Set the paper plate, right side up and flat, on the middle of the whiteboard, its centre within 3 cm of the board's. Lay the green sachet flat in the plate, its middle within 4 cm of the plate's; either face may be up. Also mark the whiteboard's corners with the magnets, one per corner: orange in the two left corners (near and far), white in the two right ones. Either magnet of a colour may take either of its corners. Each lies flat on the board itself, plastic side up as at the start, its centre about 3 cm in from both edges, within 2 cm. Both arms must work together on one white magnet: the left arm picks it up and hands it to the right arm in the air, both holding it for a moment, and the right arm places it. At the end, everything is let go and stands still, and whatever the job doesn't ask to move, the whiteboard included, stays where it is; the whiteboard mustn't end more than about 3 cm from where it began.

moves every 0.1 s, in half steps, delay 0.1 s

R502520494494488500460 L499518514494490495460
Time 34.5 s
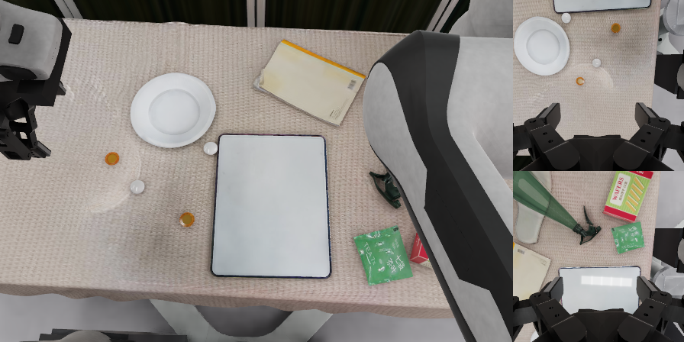C569 R555631310502600503496503400085e546550189 L431632318502600502493502400085e421550198

R505540488486476503460 L498536528487478489460
R509564481478464504460 L498556546479466484460
R510584475472458504460 L497574562472458478461
R512596471468454505471 L496584573468454477475
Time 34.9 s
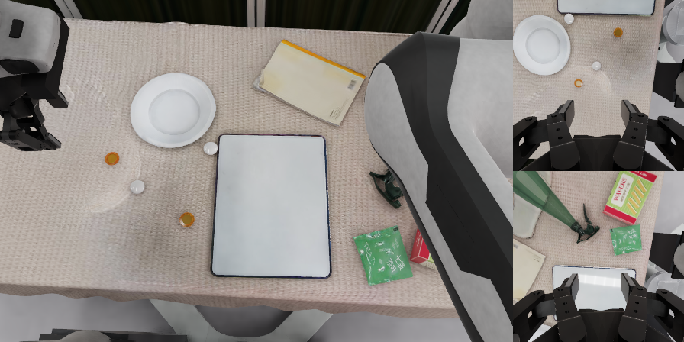C569 R556636308501600497509497400041e547548192 L431636320508600498505497400043e421547206

R512598471468452503482 L494588579466452477487
R512596473468450503500 L494586579466452479500
R512594475470450504500 L494584579466452479500
R512592477470450504500 L496580579468452478500
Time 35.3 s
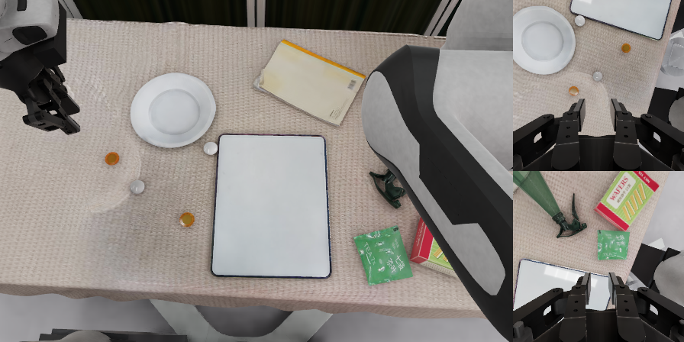C569 R557648304501599484529485405022e549545201 L431646328520597488524483404030e421542224

R512592477472450504500 L496578577468452478500
R512594477472450504500 L494578577470452478500
R512594477472450504500 L494580575468454478500
R514594475470450504500 L494580573468454477500
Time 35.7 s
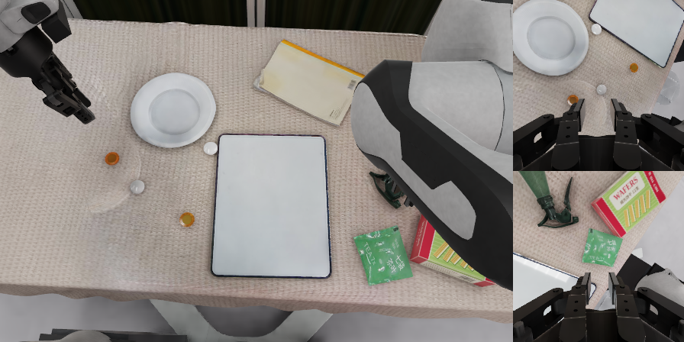C569 R558659301504596472551474418022e551542212 L430657338534592481542467416030e421542245

R514594475470450502500 L496580571468454477500
R514596475472452502500 L496578571468454477500
R514598477472452504500 L496578571466454477500
R514600477472452504500 L496578571468456477500
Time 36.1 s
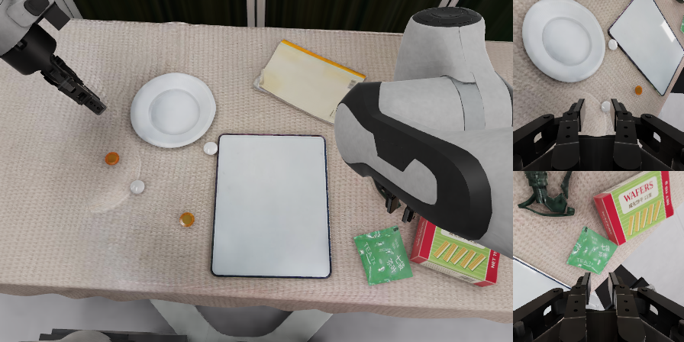C569 R560673297511591460571464439022e551541228 L430669348551583478557449435030e420548266

R514600477472452504500 L494578573468456478500
R513592481472454504500 L494580573470460478500
R511582485474458504500 L496580571472462480500
R507556493480468502500 L498560552481472484500
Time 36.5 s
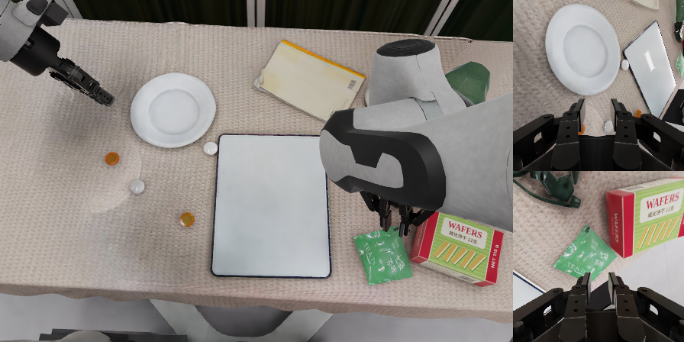C569 R561685293518586453581460458022e550543240 L429679356562576480562437453030e418555279

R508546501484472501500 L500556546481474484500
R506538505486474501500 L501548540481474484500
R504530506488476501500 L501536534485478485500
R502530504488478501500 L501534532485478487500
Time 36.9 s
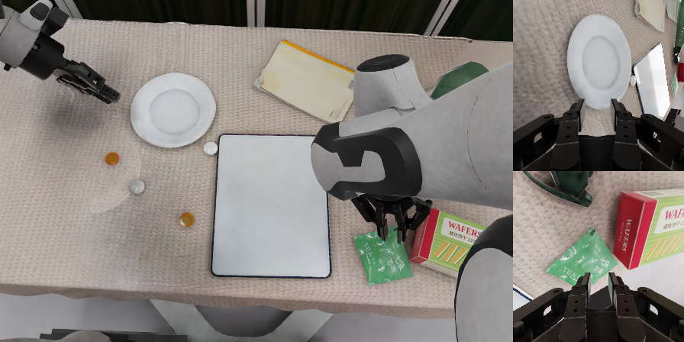C569 R562691292523583449586458471022e549545250 L429687362569570482563430467030e416562289

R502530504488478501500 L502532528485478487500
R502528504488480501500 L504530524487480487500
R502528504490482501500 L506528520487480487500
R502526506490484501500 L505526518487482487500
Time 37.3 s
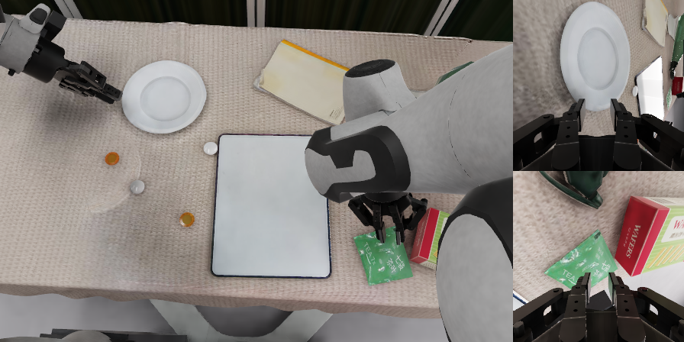C569 R562694292527581447588457480022e548546254 L428691364573567485563426477030e414566293

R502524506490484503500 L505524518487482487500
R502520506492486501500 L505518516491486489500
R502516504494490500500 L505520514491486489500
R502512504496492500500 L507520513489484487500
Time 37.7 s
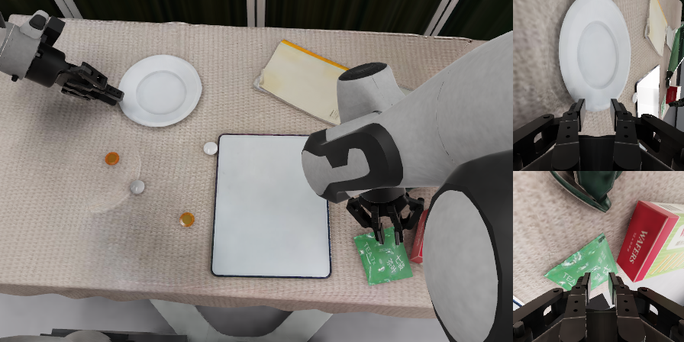C569 R562696292529579446589458486022e547548257 L428694365576563487562423485030e413569295

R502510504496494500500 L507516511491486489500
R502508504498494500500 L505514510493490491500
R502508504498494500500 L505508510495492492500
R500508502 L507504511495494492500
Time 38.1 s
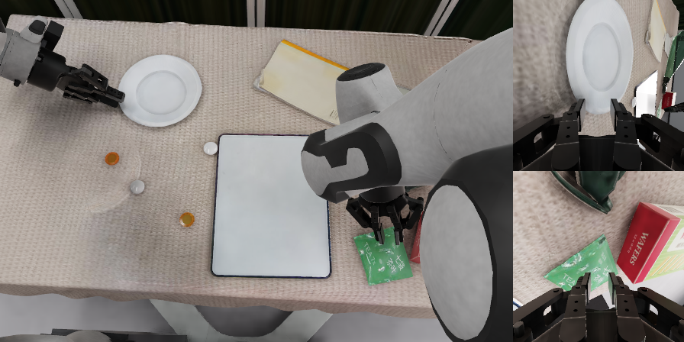C569 R563697292530579446590458487022e547548258 L428696365578561489560421490030e412570296

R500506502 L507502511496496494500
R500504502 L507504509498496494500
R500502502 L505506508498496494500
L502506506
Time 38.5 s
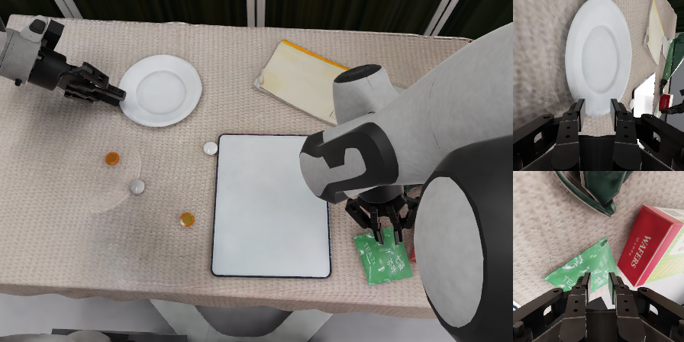C569 R563697292530578446590458489022e547549259 L429696366579560490559420492030e411571297

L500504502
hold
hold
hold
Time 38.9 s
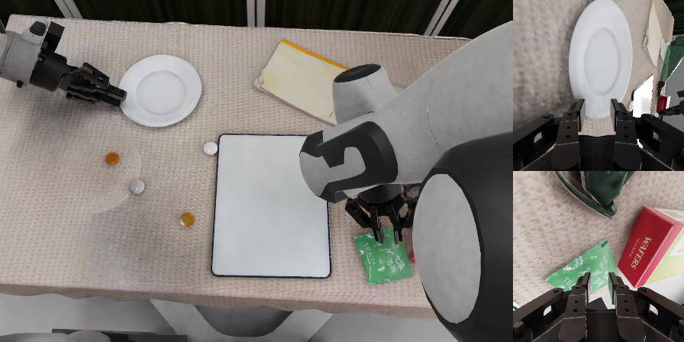C569 R563698292530578446590458489022e547549260 L429697367581558490558419493030e410572298

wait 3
R508506501 L495484506
R518512505 L487470517
R518518505 L477466534
R516526501 L466468545
R512528499 L460480547
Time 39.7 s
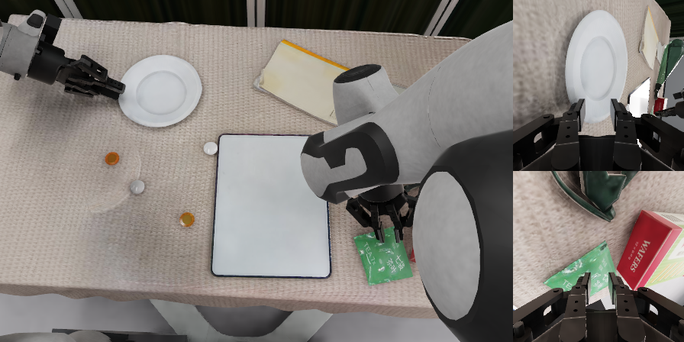C569 R563698293531579447590458489022e547549260 L428693371581558491557418493030e410573298

R510528499 L459494543
R510522499 L462516531498506504500
R510518501 L468532523496506504500
R509518483 L475540512496508504500
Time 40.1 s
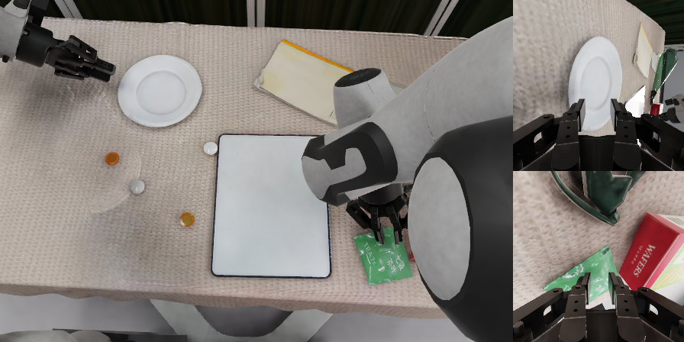C569 R564700293531579447590458490022e547550262 L424690378582557494557418493030e408575299

R507518465 L480540506496508504500
R504518448 L484536501496508504500
R502518430 L486532497496508506500
R501518412 L488522495496506504500
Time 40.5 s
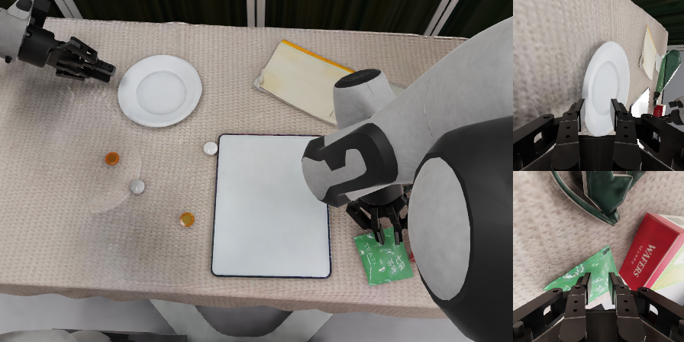C569 R564701292531579447590458490022e547550262 L422694380582557493557418494030e407579302

R498516400 L487514493498506504500
R496510400 L489510493498506504500
R497500408502506498500 L489508493498506504500
R495494418504506498500 L489506493498506504500
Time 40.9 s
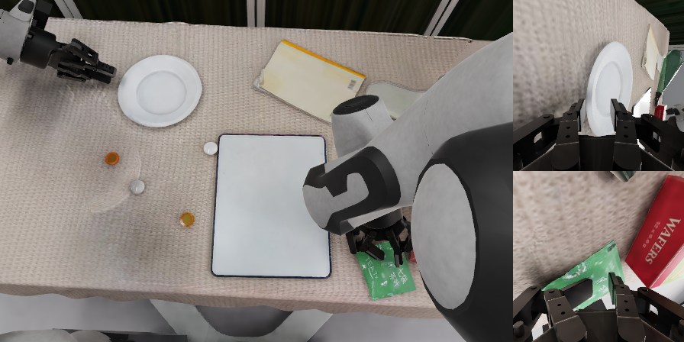C569 R563703281531577445590458492022e547549260 L422696380582557493557418494030e407580302

R494494420506506500500 L489508491498506504500
R495494438506504500500 L489506493498506504500
R496494456506504500500 L494506495
R498482472507508513500 L496504498
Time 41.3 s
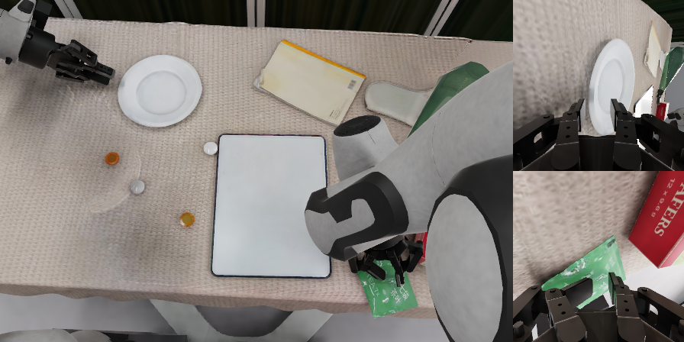C569 R563703273531578445591459492022e548547255 L421696380581558491558419493030e406581302

R499470482506512530500
R503460486508516546500
R505454488509518555500
R509452487511518557500
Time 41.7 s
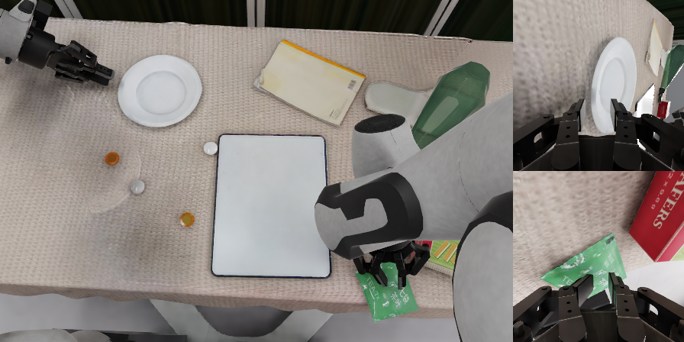C569 R563701273519581445595471490022e550545250 L421697380581558490558419493030e406581303

R507454487509518557500
R509460481510514555515
R508466479510512555515
R520474470514508553513
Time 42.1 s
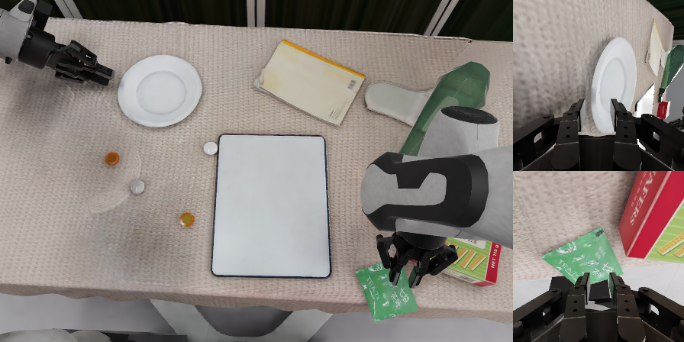C569 R567695273492585448599499483030e555543241 L421697380581558490558419493030e406581303

R529478462518506555500
R535484457522506554500
R535486457525506556500
R535490457525506556500
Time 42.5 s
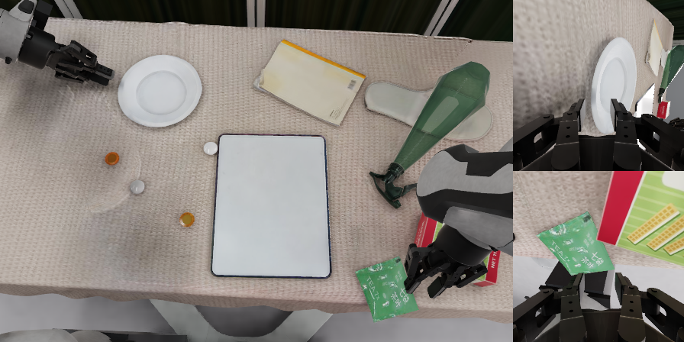C569 R573694268470584455595526485037e559542236 L421697380581558490558419493030e406581303

R535492459524506554500
R533500465522506552500
R531510467522506550500
R522522472526512544500
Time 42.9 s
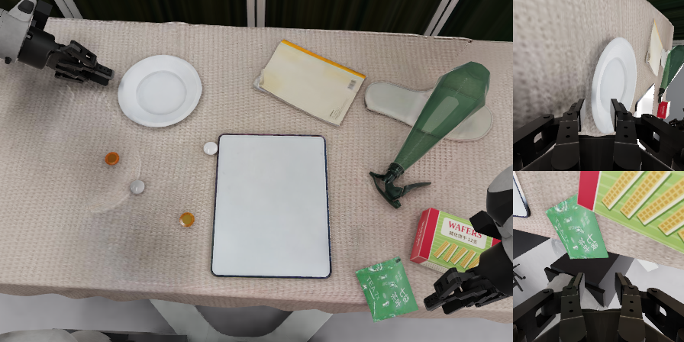C569 R579692261448579468585552490037e563543236 L421697380581558490558419493030e406581303

R514528475529520538500
R502536476531528534500
R496536476533530531500
R493536483528528526500
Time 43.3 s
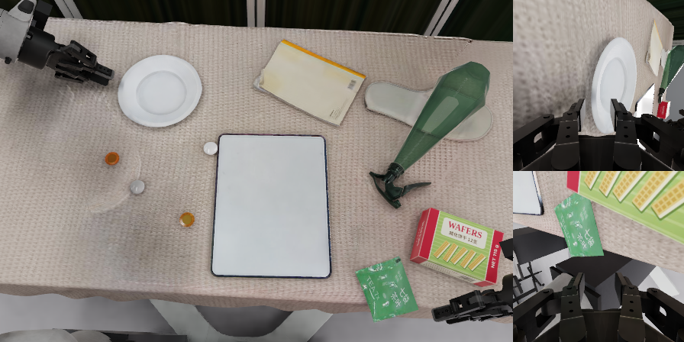C569 R581697257431571488572569494037e570547245 L421697380581558490558419493030e406581303

R493534491524524520500
R494528498517518517500
R493524507511512511500
R493522515507510509500
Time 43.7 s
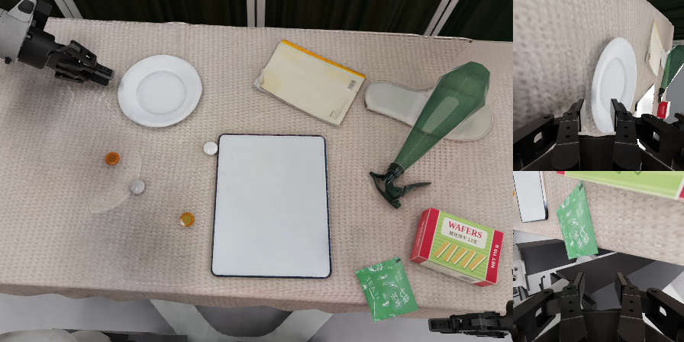C569 R580702253425567501566575495037e576551252 L421697380581558490558419493030e406581303

R491520519504508506500
R491516517504508506500
R493516515504508506500
R493518515504508504500
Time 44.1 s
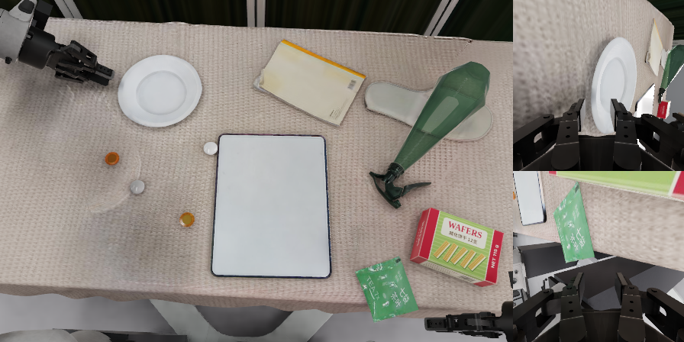C569 R580704254425566502565575495037e578553255 L421697380580559490558419493030e406581303

R495516512504508504500
R497514510504506504500
R499510510504506502500
R501508510504506502500
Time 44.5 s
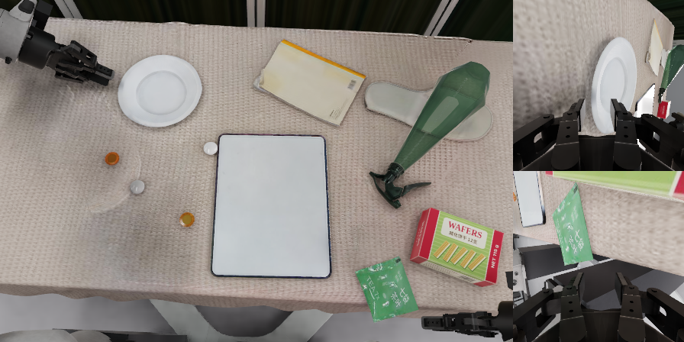C569 R579705255424565504565576495037e580554256 L421697380580559490558419493030e406581303

R501508510502506502500
R501506510502506502500
R500506506
R498504504
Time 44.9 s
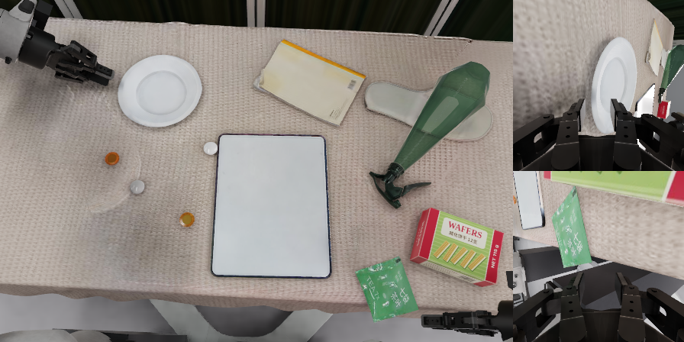C569 R579705256424565505565576495037e580554257 L421697380580559490558419493030e406581303

hold
hold
hold
R500496502
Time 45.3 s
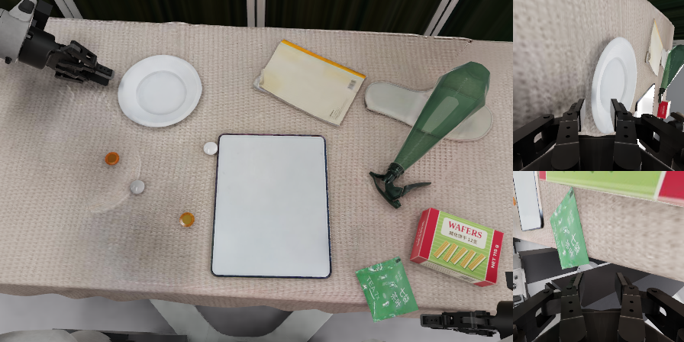C569 R579706256424565506564576494037e581555258 L421697380580559490558419493030e406581303

hold
hold
hold
hold
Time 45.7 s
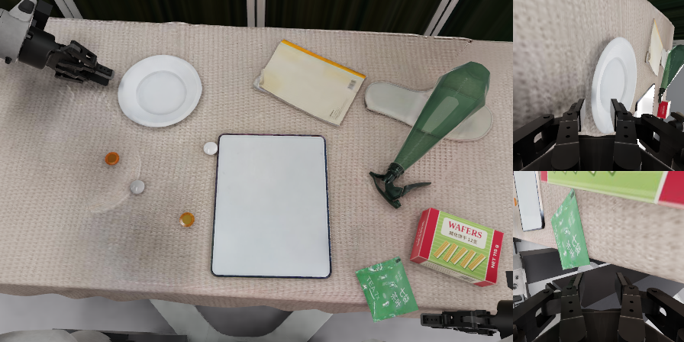C569 R579706256424564506564577494037e581555258 L421697380580559490558419493030e407581303

hold
L506508498
L510514497
L516520497
L518526497
L518530497
L514530499
L510530501
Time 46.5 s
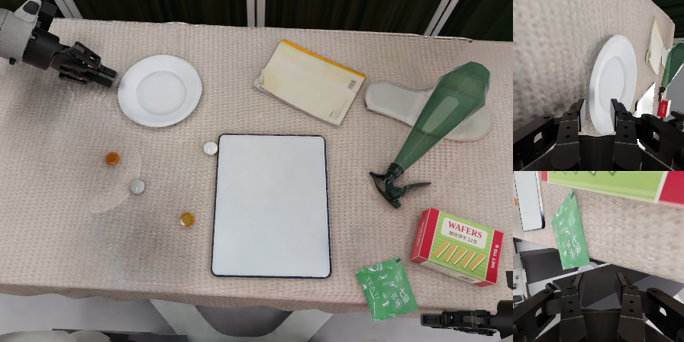C569 R579706256424564506564577494037e581555258 L423697379580559489558419493030e407581303

L508526503
L508524503
L510524503
L516522503
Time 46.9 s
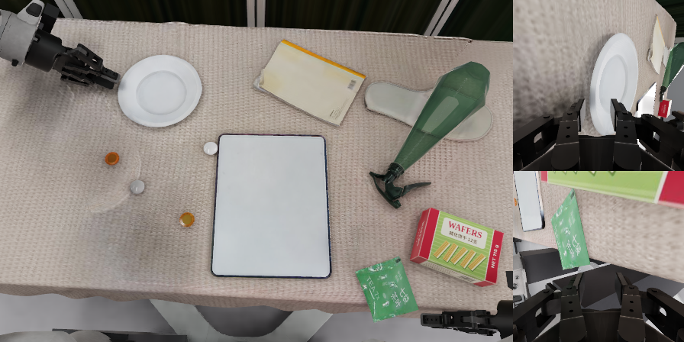C569 R579706256424564506564577494037e581555258 L423698378580559488558419493030e408581303

L522522504
L528520504
L534518503
L536516503
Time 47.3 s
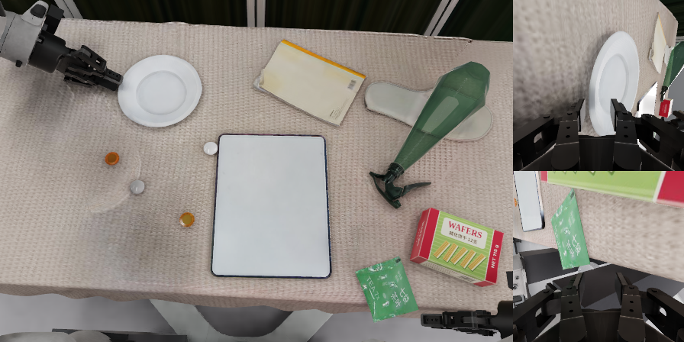C569 R579706256424564506564577494037e581555258 L425699378580559488559419493030e409581303

L536514503504494498500
L530510504504494498500
L526506504504494498500
L520504504504494498495
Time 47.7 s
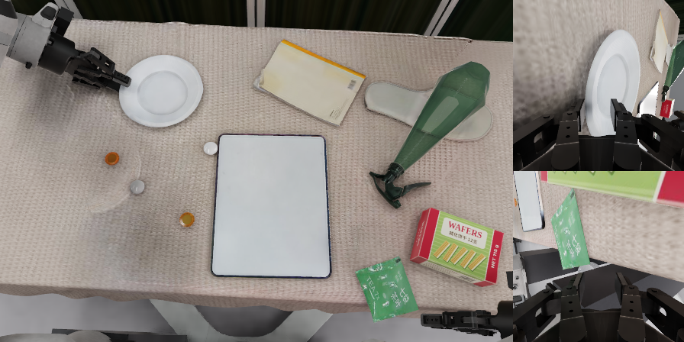C569 R579706256424564506564577494037e581555258 L429701378579560487559420492030e410581304

L516502505504492498495
L512500505504492498485
L512500503504492498489
L510498503504492496480
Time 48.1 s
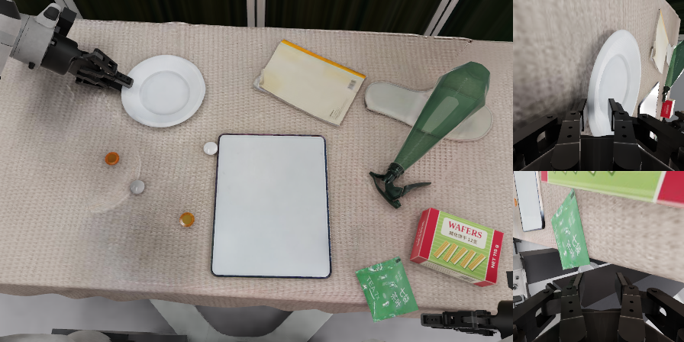C569 R579706256424564506564577494037e581555258 L430701378579560487559420492020e411581304

L512498503504494496490
L510496501504496498485
L504494502502498498491
L500492500502498500491
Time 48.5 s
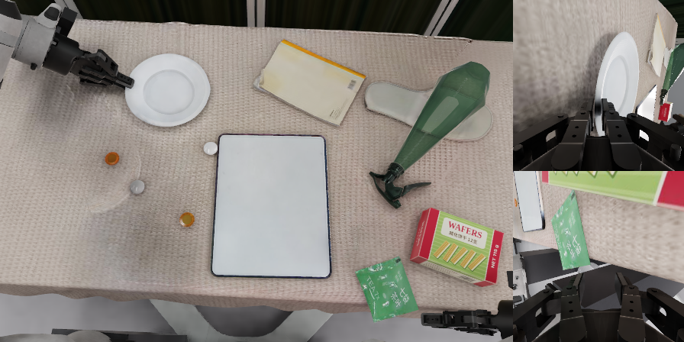C569 R579706256424564506564577494037e581555258 L431700378580559489559419493008e411580303

L498490500502498500491
L496470500
L494450502
L490418503
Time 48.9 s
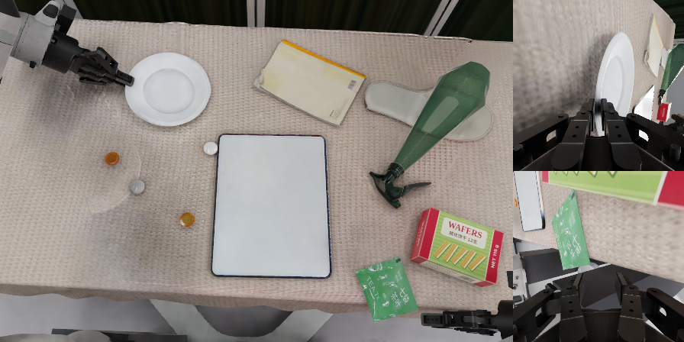C569 R579706256424564506564577494037e581555258 L432697378580559490558419493008e411578302

L488394499
L493382487
L496382474498502502494
L510406451
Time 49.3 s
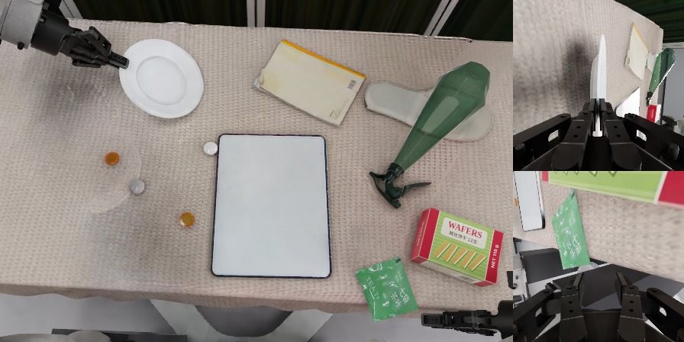C569 R579706256424564506564577494037e581555258 L433682380581558492558419492004e412571296

L525428434494504502500
L544460422494504502500
L555482415494504502496
L561496417496504504496
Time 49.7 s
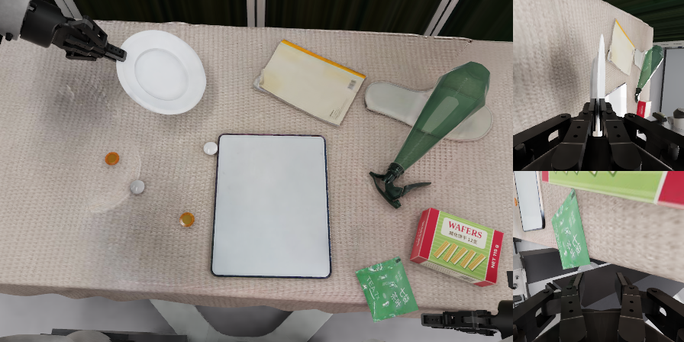C569 R579706256424564506564577494037e581555258 L437671373581558492557418492004e414561287

L564502423
L566500426
L565498431
L565496433
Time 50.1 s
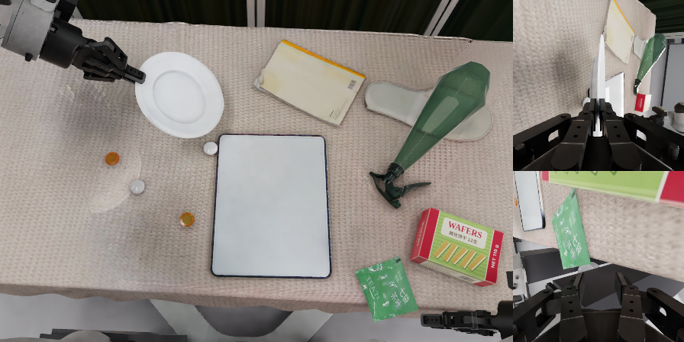C569 R579706256424564506564577494037e581555258 L448672361580559489558419494004e418555280

L563494435
L563494435
L565492437
L565492437
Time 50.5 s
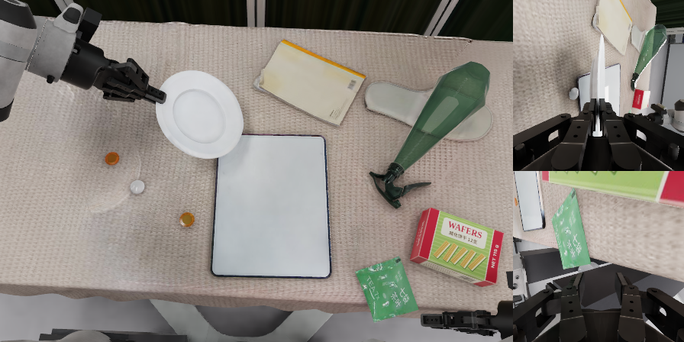C569 R579706256424564506564577494037e581555258 L458672351580559489559419495004e421551273

L565492439
L565492439
L565492439
L565490439
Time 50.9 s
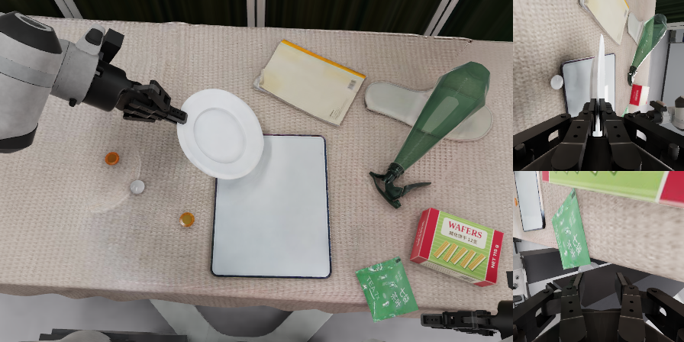C569 R579706256424564506564577494037e581555257 L468672340580559489559419495004e424547266

L565490441
L565490441
L568490442506502498496
L568488444506502498496
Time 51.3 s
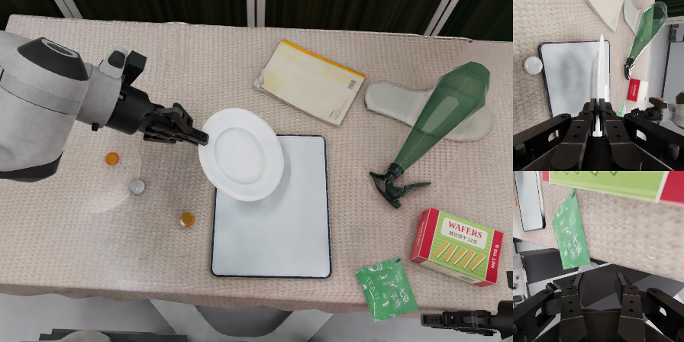C569 R579706256424564506564577494037e581555257 L478673330580559489559419495004e427545259

L566488447506502498496
L547488466506502500496
L544488470506502500496
L540486477506500498496
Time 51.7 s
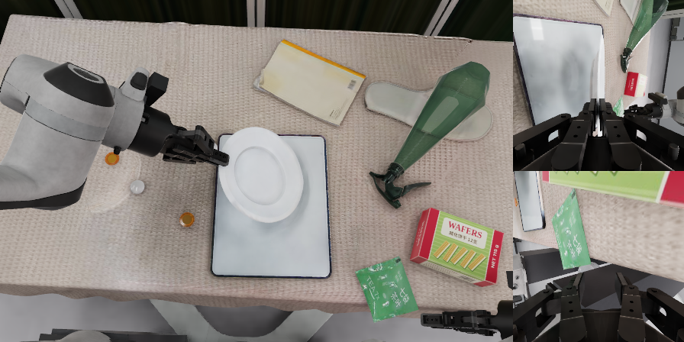C569 R579706256424564506564577494037e581555257 L486673321580560489559420495004e429544254

L535486485506500498496
L533490485506502498496
L531490489506502496496
L529492492506502496496
